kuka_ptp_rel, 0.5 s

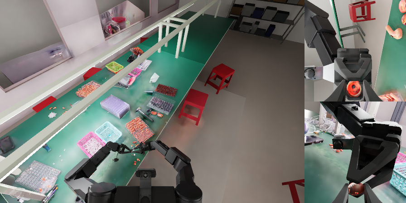R joints -43 8 64 -58 3 51 -50, 373 127 93, -31 95 10, 92 27 27, 17. L joints 30 -45 -54 80 -55 21 67, 368 148 96, -16 -95 -25, 21 22 -95, 18. Camera -76 -22 1215, 66 -1 -75, 1 -100 1

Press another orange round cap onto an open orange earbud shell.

R: PTP_REL {A1 0.00, A2 0.00, A3 0.00, A4 0.07, A5 0.00, A6 0.00, A7 0.02}
R: GRIP(12.8)
L: PTP_REL {A1 -0.16, A2 -1.40, A3 0.55, A4 -0.57, A5 0.84, A6 1.38, A7 1.86}
L: GRIP(26.9)
